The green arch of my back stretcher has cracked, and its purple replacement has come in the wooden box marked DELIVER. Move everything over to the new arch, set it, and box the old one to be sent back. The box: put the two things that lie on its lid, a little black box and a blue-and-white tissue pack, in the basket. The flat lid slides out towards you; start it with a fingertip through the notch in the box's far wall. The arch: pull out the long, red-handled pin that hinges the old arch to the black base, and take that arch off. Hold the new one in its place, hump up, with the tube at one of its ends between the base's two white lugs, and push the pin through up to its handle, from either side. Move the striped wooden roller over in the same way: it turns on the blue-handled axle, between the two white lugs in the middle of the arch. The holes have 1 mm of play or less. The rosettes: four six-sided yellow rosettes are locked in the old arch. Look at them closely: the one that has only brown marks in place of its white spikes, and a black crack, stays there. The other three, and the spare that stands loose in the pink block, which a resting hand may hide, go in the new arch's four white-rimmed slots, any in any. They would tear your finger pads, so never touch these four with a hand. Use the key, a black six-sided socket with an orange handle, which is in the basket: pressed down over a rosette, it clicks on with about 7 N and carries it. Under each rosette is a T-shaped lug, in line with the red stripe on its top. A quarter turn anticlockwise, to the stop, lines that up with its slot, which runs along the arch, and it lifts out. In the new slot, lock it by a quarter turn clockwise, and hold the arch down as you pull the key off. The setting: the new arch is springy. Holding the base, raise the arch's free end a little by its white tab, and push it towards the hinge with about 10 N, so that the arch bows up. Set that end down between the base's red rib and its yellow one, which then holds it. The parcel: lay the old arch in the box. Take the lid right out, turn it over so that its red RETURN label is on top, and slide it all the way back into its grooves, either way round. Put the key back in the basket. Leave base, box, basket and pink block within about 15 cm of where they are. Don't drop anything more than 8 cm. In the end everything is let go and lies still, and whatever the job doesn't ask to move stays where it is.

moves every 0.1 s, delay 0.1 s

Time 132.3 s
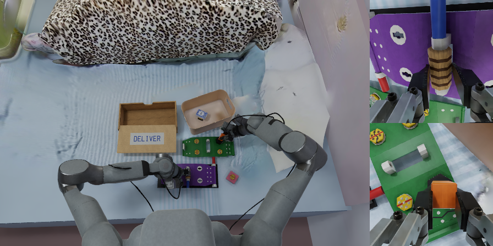C566 R545832375459591509533506594024e591696311 L498841327537592514407538501026e388738300

R501500501503481500490
R502501500502481500490
R502501501503481499490
R501501501502486499490e496508504
R502500501501491500490e499508502
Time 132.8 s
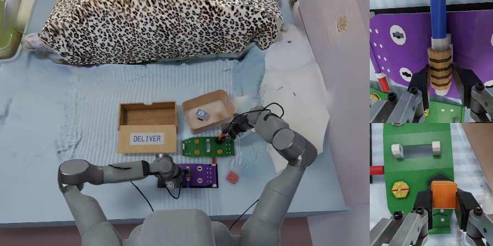C566 R545832375458591499501501600024e587699314 L498841327537592514407538501026e388738300

R501500501501492501490
R501500500501492500490
R500500501501495499490
hold
R500496500
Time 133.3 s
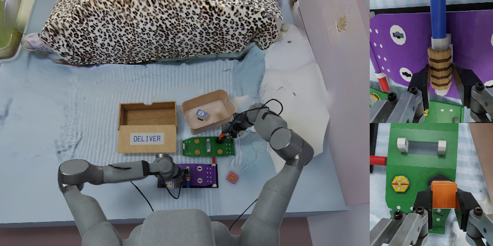C566 R545832375458591497491500600024e586701315 L498841327537592514407538501026e388738300

R501492500
R501489500
R503489499
R502494498
R501498498
